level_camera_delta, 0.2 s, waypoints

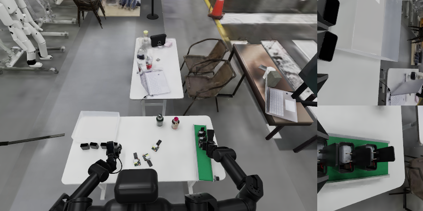R 384 1198 584, 4 79 61, 100 0 -6, 55. L -304 1225 564, -13 51 85, 99 0 15, 69. Camera 1307, 2 78 62, 100 -3 0

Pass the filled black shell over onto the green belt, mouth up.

R501510498499500500459 L494503502499496500501
